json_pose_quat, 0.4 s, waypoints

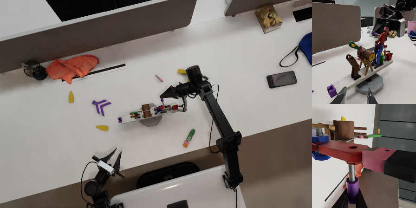R 487 -62 208, 1 94 -33, -3 33 94, 11. L 287 204 210, 70 -71 -3, -71 -70 1, 24. Camera 277 27 1353, 16 -4 -99, -26 -97 0
{"right": {"position": [0.487, -0.062, 0.208], "rotation": [0.012, -0.009, 0.817, 0.577], "gripper": 0.011}, "left": {"position": [0.287, 0.204, 0.210], "rotation": [0.273, 0.663, -0.275, 0.641], "gripper": 0.024}}

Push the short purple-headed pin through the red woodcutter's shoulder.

{"right": {"position": [0.486, -0.064, 0.213], "rotation": [0.014, -0.010, 0.816, 0.578], "gripper": 0.000}, "left": {"gripper": 0.025}}
